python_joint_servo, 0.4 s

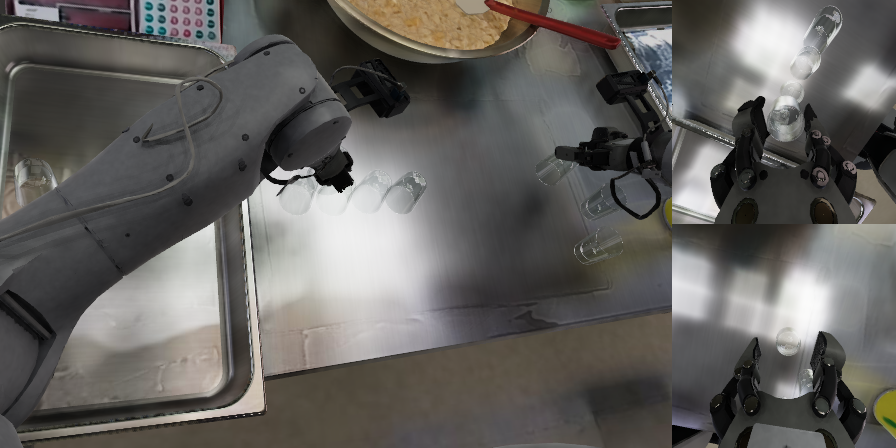R joints -47 -30 58 -77 -27 -10 52, 551 -437 83, 58 16 -80, 26 -97 0, 74. L joints 24 -67 -26 -85 30 -8 -66, 488 -3 106, 24 -43 -87, -87 -50 0, 47. Camera 151 196 704, 37 -29 -88, -11 -96 26
right.servo_j([-0.823, -0.529, 1.004, -1.343, -0.466, -0.174, 0.910])
right.gripper.move(0.074)
left.servo_j([0.420, -1.172, -0.446, -1.478, 0.522, -0.141, -1.149])
left.gripper.move(0.047)

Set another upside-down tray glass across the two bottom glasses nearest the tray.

right.servo_j([-0.822, -0.530, 1.005, -1.333, -0.468, -0.180, 0.908])
left.servo_j([0.414, -1.180, -0.445, -1.469, 0.525, -0.144, -1.145])
left.gripper.move(0.041)
